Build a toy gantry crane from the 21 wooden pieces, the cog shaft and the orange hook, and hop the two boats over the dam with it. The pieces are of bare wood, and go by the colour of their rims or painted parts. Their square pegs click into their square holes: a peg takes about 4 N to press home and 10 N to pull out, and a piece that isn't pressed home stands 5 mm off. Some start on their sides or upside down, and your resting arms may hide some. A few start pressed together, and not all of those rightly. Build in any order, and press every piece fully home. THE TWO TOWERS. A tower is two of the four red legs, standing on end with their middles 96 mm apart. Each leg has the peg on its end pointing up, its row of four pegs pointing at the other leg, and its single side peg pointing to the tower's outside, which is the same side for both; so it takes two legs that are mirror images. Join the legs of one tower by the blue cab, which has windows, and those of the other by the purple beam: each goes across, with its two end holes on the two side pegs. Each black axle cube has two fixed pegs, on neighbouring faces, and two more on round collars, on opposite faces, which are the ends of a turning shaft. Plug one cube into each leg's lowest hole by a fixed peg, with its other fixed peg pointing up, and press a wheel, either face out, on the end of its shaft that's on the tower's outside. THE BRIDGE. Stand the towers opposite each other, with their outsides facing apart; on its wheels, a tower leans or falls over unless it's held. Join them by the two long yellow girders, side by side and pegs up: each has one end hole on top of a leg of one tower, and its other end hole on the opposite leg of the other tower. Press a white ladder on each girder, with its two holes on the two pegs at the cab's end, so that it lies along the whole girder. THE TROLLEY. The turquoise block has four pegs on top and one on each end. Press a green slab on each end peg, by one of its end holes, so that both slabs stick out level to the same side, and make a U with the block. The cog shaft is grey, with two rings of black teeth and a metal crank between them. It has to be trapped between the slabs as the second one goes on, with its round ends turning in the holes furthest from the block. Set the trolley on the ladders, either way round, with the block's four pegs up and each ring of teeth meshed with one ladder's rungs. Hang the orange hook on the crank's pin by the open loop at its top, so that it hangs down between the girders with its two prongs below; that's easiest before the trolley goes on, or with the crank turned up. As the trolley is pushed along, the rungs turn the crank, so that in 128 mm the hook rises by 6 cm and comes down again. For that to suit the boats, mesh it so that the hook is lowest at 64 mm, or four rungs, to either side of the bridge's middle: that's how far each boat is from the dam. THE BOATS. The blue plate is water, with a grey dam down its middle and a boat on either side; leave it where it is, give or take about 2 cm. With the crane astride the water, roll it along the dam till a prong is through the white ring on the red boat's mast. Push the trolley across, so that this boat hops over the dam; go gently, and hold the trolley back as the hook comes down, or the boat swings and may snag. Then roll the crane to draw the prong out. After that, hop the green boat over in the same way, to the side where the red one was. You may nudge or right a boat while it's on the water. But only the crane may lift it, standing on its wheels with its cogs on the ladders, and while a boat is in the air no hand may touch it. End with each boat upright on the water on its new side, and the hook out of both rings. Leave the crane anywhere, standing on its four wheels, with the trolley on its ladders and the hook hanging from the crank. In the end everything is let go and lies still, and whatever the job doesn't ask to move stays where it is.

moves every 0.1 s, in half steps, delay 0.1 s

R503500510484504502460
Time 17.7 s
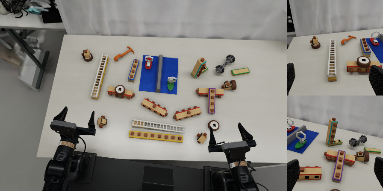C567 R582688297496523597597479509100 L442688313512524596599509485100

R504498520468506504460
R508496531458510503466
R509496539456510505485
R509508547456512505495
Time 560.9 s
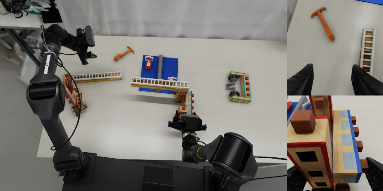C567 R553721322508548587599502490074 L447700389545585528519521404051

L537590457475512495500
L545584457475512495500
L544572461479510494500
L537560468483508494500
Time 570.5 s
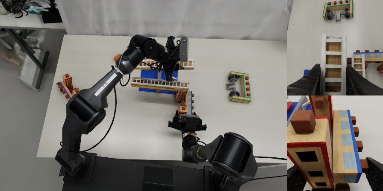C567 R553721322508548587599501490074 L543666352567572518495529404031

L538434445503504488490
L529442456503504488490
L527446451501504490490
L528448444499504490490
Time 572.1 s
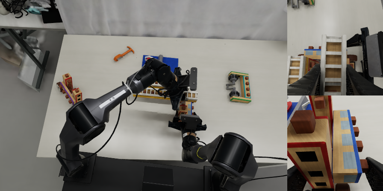C567 R553721322508548587599501490074 L545684324553584497488505401031

L485508492
L492500497498498498490
L496498500500498498490
L496500500
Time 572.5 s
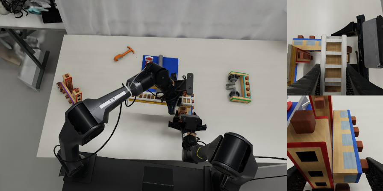C567 R553721322508548587599501490074 L542689322550587495488500401031

L498500500
L498498500502500496490
L500494500
L500492500500500496490
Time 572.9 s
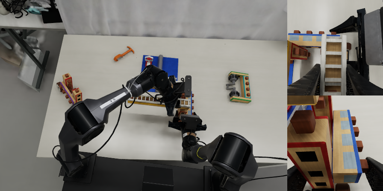C567 R553721322508548587599501490074 L540693322548588494489499401031

L500494500
L502490500
L502488502
L504482502501500494490
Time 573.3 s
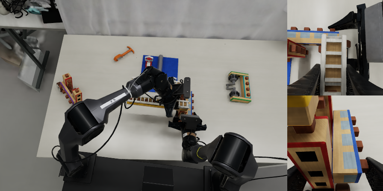C567 R553721322508548587599501490074 L540695321547588494489499401032

L506480503501500494490
L506478503501500494490
L506478503501500494490
L506480503501500494490
L504482504
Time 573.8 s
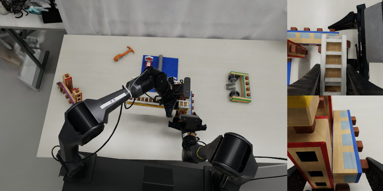C567 R553721322508548587599501490074 L540694321548588494488499401032

L502488502
L500494502
hold
hold
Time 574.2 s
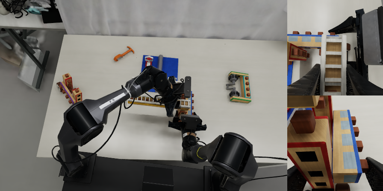C567 R553721322508548587599501490074 L541692321549587494488500401032

hold
L500502500500500498490
L500504500
L500508500
L498514502
L498518502
L498518502
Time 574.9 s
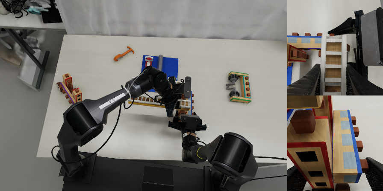C567 R553721322508548587599501490074 L541693321550586494488500401032

L498514502
L498512502
L496510502
L496510500
